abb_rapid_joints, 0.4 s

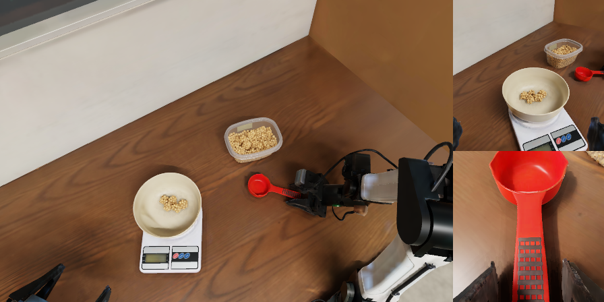R joints -42 106 35 -9 -55 -79, 283 -319 17, 61 54 -58, 67 -74 2, 43. L joints 14 67 43 -12 66 33, 311 173 262, 55 -80 -24, -82 -57 0, 88. Camera 146 -7 792, 40 -27 -88, -55 -84 0
T_ROB_R: MoveAbsJ [-42.1,106.0,34.7,-9.0,-54.7,-79.0], vmax, fine, tool0;
T_ROB_R: g_MoveTo 42.8;
T_ROB_L: MoveAbsJ [14.3,66.8,43.4,-11.7,65.7,32.6], vmax, fine, tool0;
T_ROB_L: g_MoveTo 87.8;

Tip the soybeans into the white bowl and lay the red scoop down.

T_ROB_R: MoveAbsJ [-42.3,104.3,32.9,-10.9,-56.5,-79.2], vmax, fine, tool0;
T_ROB_R: g_MoveTo 43.7;
T_ROB_L: g_MoveTo 88.1;
